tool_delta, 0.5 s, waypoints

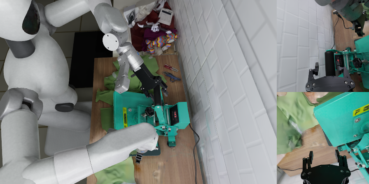R 14 809 124, -1 100 0, 29 0 96, 65. L 79 601 297, 60 58 -55, -72 70 -4, 51. Camera 1054, 0 89 46, 100 0 0

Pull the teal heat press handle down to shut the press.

R500500500500500500501 L499501503500500500476
